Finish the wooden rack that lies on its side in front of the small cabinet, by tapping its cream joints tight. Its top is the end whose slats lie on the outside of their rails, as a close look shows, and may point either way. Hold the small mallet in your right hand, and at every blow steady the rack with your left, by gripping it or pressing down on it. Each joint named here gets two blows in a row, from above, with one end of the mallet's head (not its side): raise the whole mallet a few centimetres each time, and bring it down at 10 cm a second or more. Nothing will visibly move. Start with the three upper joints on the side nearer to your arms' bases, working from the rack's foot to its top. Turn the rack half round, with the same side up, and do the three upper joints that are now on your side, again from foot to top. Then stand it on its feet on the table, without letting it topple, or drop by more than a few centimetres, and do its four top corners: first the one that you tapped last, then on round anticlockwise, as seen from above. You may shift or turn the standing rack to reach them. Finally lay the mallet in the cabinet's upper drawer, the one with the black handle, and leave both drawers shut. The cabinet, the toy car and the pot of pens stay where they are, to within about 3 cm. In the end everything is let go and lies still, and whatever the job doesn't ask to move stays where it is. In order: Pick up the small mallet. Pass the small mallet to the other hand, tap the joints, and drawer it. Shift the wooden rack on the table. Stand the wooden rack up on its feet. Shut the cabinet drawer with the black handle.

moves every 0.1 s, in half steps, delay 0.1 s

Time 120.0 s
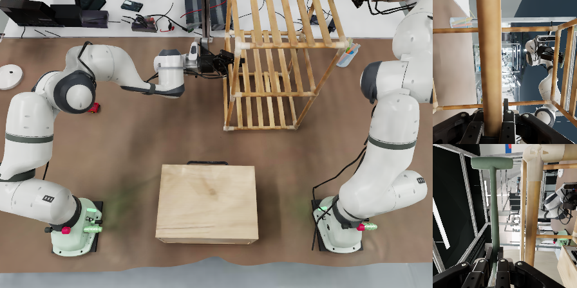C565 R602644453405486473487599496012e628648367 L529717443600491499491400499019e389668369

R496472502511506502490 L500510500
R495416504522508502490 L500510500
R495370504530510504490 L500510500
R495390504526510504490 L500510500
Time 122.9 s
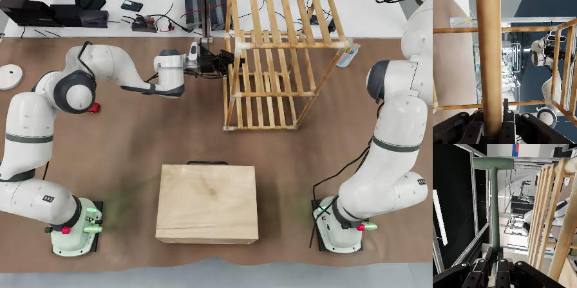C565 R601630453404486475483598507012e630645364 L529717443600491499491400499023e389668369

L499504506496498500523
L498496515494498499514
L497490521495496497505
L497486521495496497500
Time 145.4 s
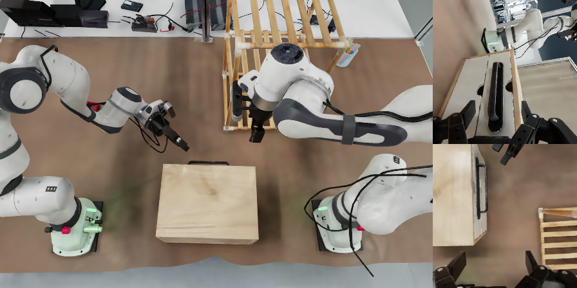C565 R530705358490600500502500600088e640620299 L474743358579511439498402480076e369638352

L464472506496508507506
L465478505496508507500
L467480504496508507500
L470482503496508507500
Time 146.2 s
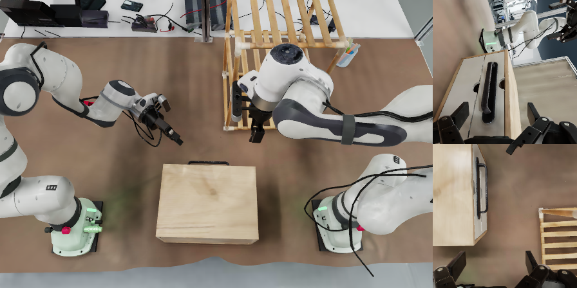C565 R530705358490600500502500600088e640620299 L469737362578511439498402480087e367635348

L480492495496508507500
L482494494496508507500
L483496493497508505500
L485496494497508505500
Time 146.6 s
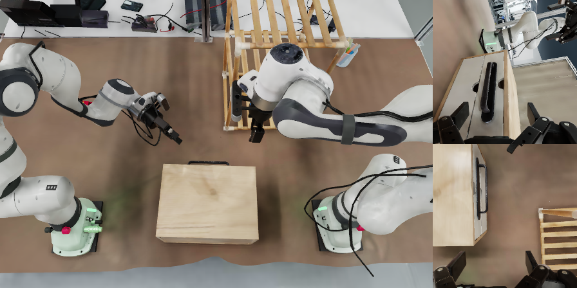C565 R530705358490600500502500600088e639620299 L468737362578511439498402480087e367634348

L485496494497508505500
L488496497497506505500
L493496500
hold
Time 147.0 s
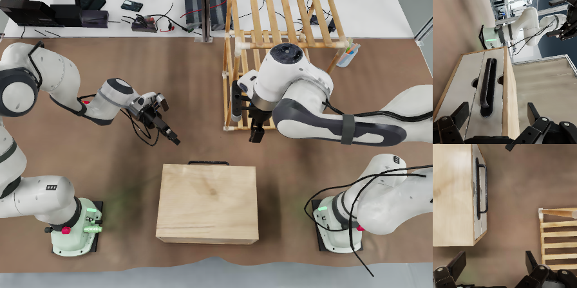C565 R530705358490600500502500600088e639620299 L466736361576511436499402481087e367634347

hold
hold
L504502500
L503502499
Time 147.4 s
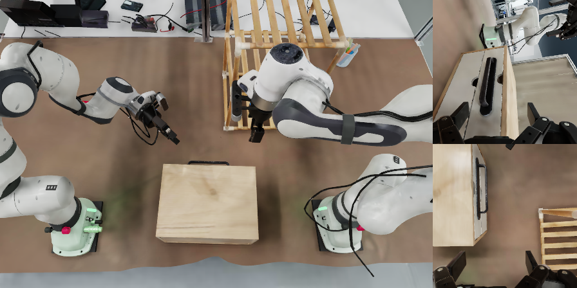C565 R530705358490600500502500600088e639620300 L466736361576512436500402482087e367634347

L503502499
hold
hold
hold
hold
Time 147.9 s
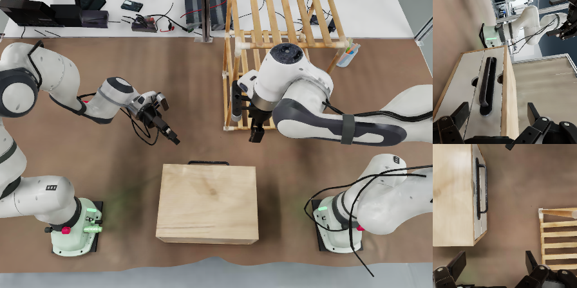C565 R530705358490600500502500600088e639620300 L466736361576512436500402482087e367634347

hold
hold
hold
hold
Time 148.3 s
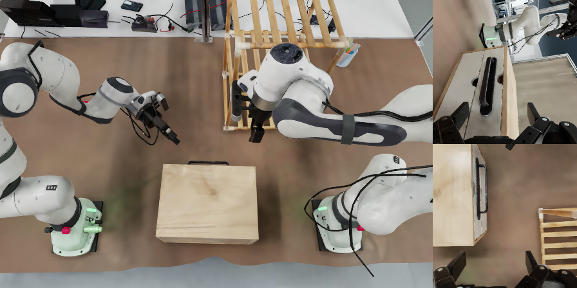C565 R530705358490600500502500600088e639620300 L466736361576512436500402482087e367634347

hold
hold
hold
hold
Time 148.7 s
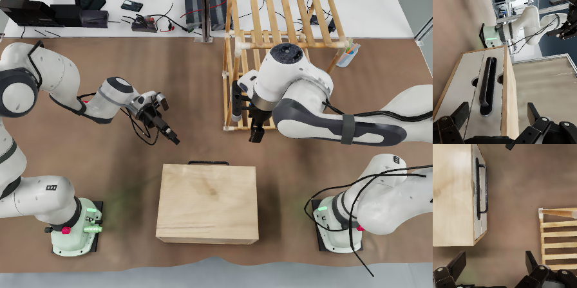C565 R530705358490600500502500600088e639620300 L466736361576512436500402482087e367634347

hold
hold
hold
hold
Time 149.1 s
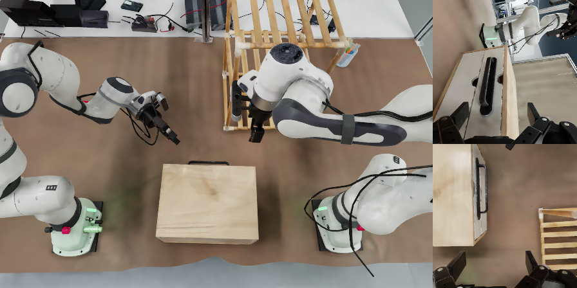C565 R530705358490600500502500600088e639620300 L466736361576512436500402482087e367634347

done
